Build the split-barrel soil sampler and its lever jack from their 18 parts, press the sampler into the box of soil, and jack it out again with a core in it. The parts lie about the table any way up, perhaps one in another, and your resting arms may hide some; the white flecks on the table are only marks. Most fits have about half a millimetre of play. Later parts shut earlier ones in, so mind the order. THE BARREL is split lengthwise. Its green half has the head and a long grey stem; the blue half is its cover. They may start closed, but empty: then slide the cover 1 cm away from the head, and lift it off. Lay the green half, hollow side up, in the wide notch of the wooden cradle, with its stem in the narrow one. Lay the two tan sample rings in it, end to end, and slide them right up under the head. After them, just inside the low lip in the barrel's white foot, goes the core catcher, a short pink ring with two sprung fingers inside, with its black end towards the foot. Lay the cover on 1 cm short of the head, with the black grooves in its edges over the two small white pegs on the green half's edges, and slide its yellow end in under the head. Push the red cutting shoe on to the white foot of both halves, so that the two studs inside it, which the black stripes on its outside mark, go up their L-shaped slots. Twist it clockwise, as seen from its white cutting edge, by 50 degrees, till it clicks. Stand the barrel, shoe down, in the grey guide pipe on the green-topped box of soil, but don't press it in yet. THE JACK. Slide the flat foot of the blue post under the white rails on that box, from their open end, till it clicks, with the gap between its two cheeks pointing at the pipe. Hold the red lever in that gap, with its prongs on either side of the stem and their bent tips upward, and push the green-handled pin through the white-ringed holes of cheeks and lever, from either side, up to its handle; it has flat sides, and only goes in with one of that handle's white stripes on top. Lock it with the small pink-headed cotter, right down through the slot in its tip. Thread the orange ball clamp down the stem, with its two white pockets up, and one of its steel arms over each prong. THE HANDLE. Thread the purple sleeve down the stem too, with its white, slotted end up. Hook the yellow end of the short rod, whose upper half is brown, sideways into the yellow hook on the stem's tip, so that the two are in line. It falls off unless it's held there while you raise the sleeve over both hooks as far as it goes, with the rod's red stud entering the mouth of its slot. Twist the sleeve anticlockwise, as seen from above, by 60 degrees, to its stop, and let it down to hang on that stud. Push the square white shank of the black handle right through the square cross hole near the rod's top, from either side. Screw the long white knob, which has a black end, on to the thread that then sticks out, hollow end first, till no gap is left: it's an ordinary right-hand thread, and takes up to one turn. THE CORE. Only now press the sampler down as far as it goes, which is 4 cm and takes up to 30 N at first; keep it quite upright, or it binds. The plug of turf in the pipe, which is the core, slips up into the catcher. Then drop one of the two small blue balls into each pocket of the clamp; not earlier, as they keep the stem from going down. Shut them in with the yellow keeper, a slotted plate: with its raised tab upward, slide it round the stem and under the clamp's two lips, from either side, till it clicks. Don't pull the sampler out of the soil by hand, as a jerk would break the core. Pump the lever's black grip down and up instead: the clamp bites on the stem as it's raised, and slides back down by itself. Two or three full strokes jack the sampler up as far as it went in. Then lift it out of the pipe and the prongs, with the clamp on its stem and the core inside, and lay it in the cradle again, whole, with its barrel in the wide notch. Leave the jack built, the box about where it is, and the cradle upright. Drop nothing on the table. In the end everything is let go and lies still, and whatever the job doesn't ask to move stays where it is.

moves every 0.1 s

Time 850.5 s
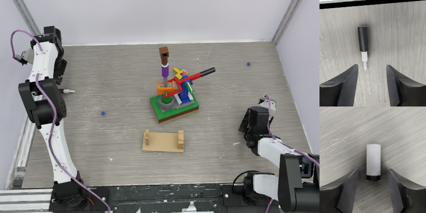C560 R592738368532563570591499459046 L386720410451587510505492600043

L489527488493497498500
L489529488493497498500
L491527489493497498500
L492527490494498499500
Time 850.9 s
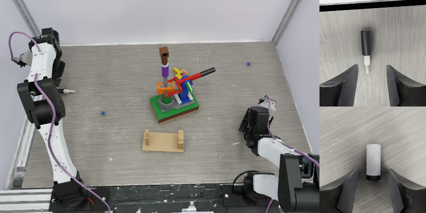C560 R592738368532563570591499459046 L384722409452587508503493600043

L493528491494498499500
L493528492494499499500
L493525493495499499500
L493523492495499499500
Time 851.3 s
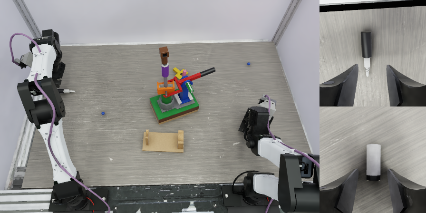C560 R592738368532563570591499459046 L384724409452587507503493600043

L494522491495499499500
L494520491494499499500
L494519491495499499500
L494518491495499499500
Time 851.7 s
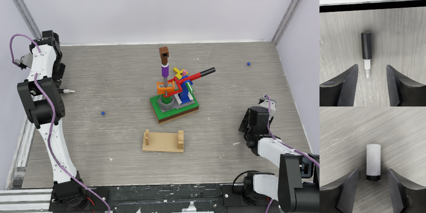C560 R592738368532563570591499459046 L383725409452588506502494600043

L495517492495499499500
L497513494496500500500
L500507497
L501501499
